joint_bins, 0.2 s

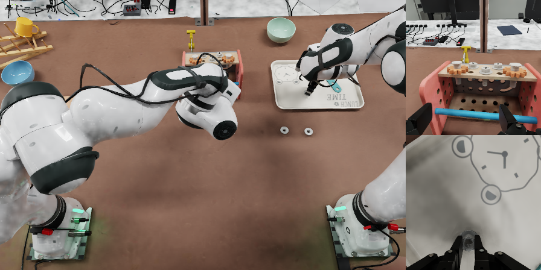R joints 17 23 -9 -131 8 153 -58, 526 -450 20, 1 0 -100, 87 -49 1, 20. L joints -91 32 31 -108 68 133 -123, 467 -6 186, 87 12 -48, 12 -99 -4, 89. Camera -188 -2 1049, 44 2 -90, -1 -100 -2

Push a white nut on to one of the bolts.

130 121 126 126 126 123 130 1 127 135 127 135 131 127 124 158
